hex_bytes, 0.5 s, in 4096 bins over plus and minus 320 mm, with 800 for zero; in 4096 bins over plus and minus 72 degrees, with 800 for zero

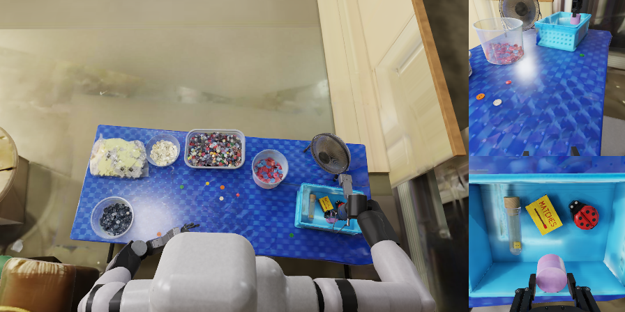R 414 1298 213, -1 100 1, 99 1 -16, 42. L -135 1379 158, 82 48 31, 36 0 -93, 58. Camera 1419, 1 94 34, 100 -1 0

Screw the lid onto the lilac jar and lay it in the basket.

7F980B90B7F77FA7FBFFF8008008008008008002B5
